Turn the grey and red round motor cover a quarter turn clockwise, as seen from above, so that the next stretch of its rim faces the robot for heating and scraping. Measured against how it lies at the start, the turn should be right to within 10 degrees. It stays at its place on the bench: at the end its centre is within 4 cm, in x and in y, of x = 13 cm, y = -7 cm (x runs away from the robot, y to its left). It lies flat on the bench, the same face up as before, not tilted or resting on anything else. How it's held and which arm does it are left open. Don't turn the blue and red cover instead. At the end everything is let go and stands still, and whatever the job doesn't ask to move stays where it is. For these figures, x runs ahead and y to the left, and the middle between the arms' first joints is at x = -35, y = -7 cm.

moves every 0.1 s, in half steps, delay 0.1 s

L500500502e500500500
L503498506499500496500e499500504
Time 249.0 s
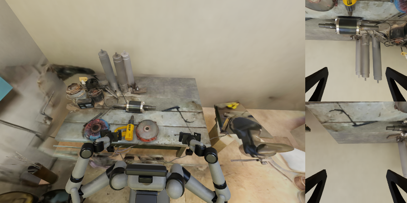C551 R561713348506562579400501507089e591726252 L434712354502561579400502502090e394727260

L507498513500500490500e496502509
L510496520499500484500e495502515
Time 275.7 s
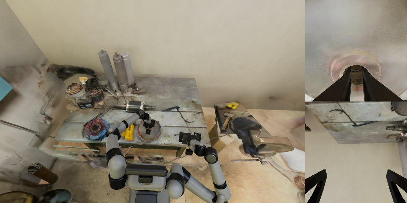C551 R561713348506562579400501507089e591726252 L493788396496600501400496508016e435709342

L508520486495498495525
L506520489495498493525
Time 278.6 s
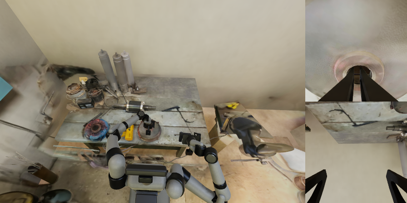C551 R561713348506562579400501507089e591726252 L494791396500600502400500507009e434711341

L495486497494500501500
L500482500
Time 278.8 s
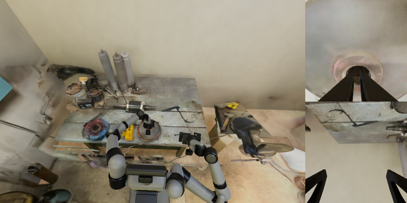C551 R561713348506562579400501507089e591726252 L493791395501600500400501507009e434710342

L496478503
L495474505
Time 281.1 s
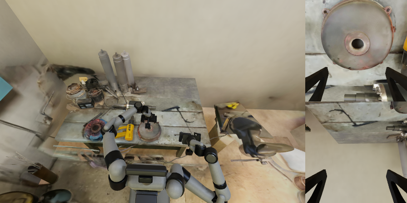C551 R561713348506562579400501507089e591726252 L493762396500600499400500507089e431694341

hold
hold
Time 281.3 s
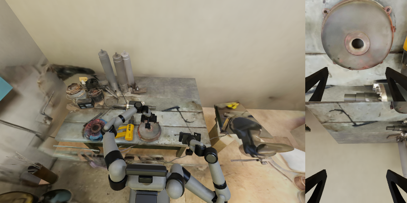C551 R561713348506562579400501507089e591726252 L493762396500600499400500507089e431694341

hold
hold
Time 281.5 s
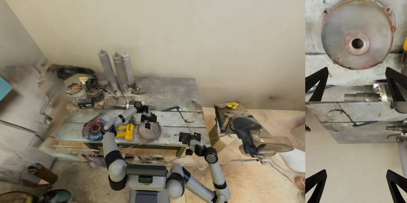C551 R561713348506562579400501507089e591726252 L493762396500600499400500507089e431694341

hold
hold
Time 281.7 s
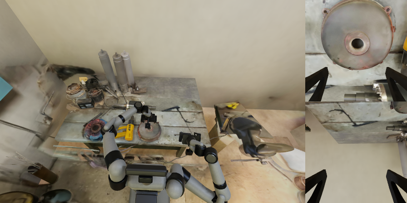C551 R561713348506562579400501507089e591726252 L493762396500600499400500507089e431694341

hold
hold
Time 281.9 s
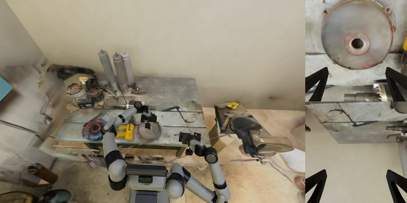C551 R561713348506562579400501507089e591726252 L493762396500600499400500507089e431694341

done
